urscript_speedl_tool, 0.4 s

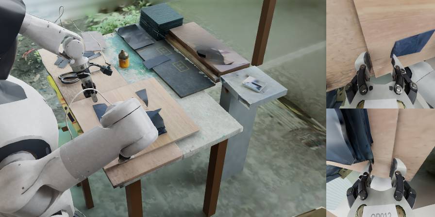R -150 1011 894, -7 96 27, 45 27 -85, 53. L -306 1013 1223, 27 94 -20, 42 -30 -86, 60. Camera 1035, 0 66 75, 100 0 0

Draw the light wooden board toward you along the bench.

speedl(in_tool([-0.035, -0.011, 0.004, 0.00, 0.00, 0.10]), a=5) # right
rq_move(154) # right
speedl(in_tool([-0.008, -0.008, -0.004, -0.03, -0.02, 0.08]), a=5) # left
rq_move(142) # left
